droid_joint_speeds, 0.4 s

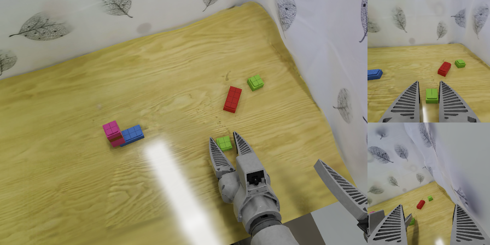R joints -159 18 7 -164 19 -13 17, 291 -253 220, 92 1 -39, -13 -94 -32, 119. L joints 87 1 50 -114 -14 33 54, 443 -88 60, 85 -5 -52, -6 -100 0, 48. Camera 234 78 831, 34 -11 -93, -30 -95 0

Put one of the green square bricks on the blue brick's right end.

[0.00, 0.00, 0.00, 0.00, 0.00, 0.00, 0.00, 0.01, -0.03, 0.02, 0.04, 0.06, -0.01, -0.07, 0.01, 0.59]
